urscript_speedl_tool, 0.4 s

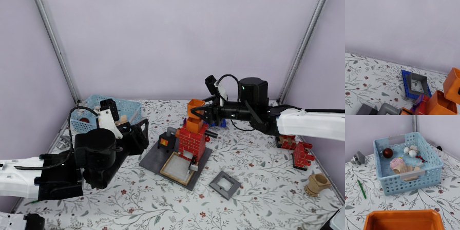R 83 423 544, -86 24 45, 48 8 87, 48. L -104 381 414, 30 9 95, 88 -40 -24, 61. Camera 678, 0 64 77, 100 1 0

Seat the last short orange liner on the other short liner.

speedl(in_tool([0.000, 0.001, 0.001, 0.00, 0.00, 0.00]), a=5) # right
rq_move(159) # right
speedl(in_tool([0.000, 0.000, 0.000, 0.00, 0.00, 0.00]), a=5) # left
rq_move(85) # left
